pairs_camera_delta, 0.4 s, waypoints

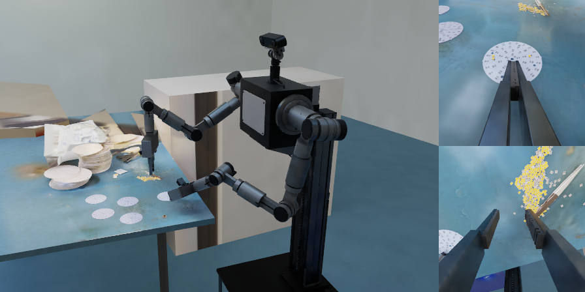R -313 114 1958, 0 94 34, 6 -34 94, 33. L -203 211 1813, -61 28 74, 70 -24 67, 0. Base. Camera 837, 0 -94 -34

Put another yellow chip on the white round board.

R: position x=-9 y=+16 z=+31 rotation rx=+0.0 ry=-13.1 rz=-4.7 grip=+1 | L: position x=+1 y=+3 z=+0 rotation rx=-0.3 ry=+0.4 rz=-0.7 | base forward=+0 left=+0 turn_left=+0.0
